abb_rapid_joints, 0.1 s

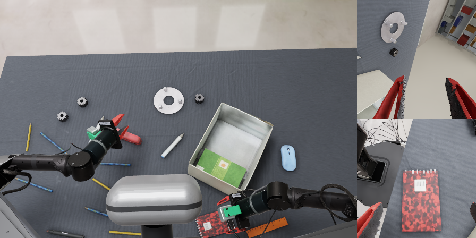R joints 9 100 -25 -12 -47 -34, 154 -205 132, -12 62 -77, 98 20 0, 89. L joints -32 131 -36 -109 -70 -14, 466 126 273, 79 -40 -46, 56 18 81, 38. Camera 27 -46 1208, 43 -2 -90, -5 -100 0
T_ROB_R: MoveAbsJ [9.1,99.6,-25.4,-12.1,-47.1,-33.5], vmax, fine, tool0;
T_ROB_R: g_MoveTo 89.4;
T_ROB_L: MoveAbsJ [-32.5,130.9,-36.4,-108.5,-70.4,-13.7], vmax, fine, tool0;
T_ROB_L: g_MoveTo 38.5;

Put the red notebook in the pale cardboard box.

T_ROB_R: MoveAbsJ [8.3,99.5,-25.2,-12.6,-46.7,-33.8], vmax, fine, tool0;
T_ROB_R: g_MoveTo 90.0;
T_ROB_L: g_MoveTo 39.5;
